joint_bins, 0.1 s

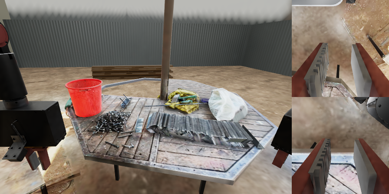R joints 66 77 -61 -88 -23 -77 -6, 393 -382 140, 1 1 -100, -57 82 0, 20. L joints -94 95 87 -106 -6 -78 -1, 351 257 170, 0 -1 -100, 0 100 -1, 20. Torso joints 132. Base. Head 0 23. Camera 95 0 451, 93 0 -37, 0 -100 1

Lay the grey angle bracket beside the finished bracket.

128 128 128 128 128 128 128 66 128 128 128 128 128 128 128 71 128 132 129 128 128 128
